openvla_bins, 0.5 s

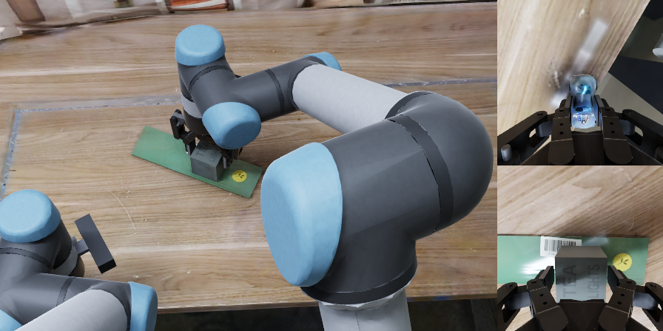R -75 -20 1178, 0 57 82, 92 32 -22, 65. L -288 227 1037, 0 57 82, 52 70 -48, 25. Camera 1009, 0 -57 -82

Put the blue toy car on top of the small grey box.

159 98 97 128 128 128 255 136 103 108 128 125 123 1
